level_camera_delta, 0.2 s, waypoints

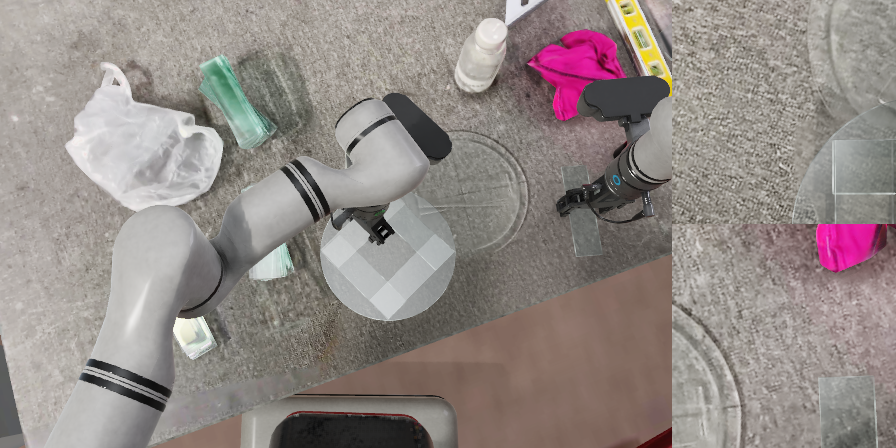R 344 863 230, 0 100 0, 100 0 8, 51. L 20 852 203, -1 100 0, 70 1 -72, 37. Camera 880, -2 97 23, 100 2 0

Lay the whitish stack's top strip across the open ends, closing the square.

R500504499500500500501 L501505499500500500489
